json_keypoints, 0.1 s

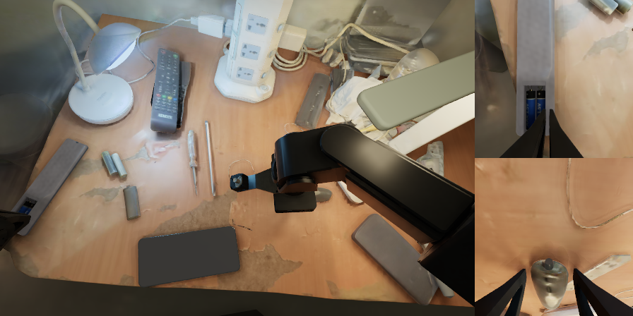R 506 -214 15, -4 -26 -96, 99 -11 -1, 51. L 500 255 28, 41 -23 -88, -47 -88 1, 4. Camera 399 -29 480, 38 -17 -91, -13 -98 13
{"right": {"points": [510.0, -182.5, 130.3, 470.4, -210.0, 14.9, 540.8, -217.7, 14.3]}, "left": {"points": [450.6, 282.8, 133.6, 494.6, 244.3, 28.1, 505.8, 265.5, 27.8]}}

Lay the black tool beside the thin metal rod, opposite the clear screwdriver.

{"right": {"points": [510.4, -179.5, 131.2, 470.5, -207.0, 15.6, 542.2, -214.6, 15.2]}, "left": {"points": [452.3, 291.9, 125.1, 493.0, 255.9, 17.4, 503.9, 277.1, 17.1]}}
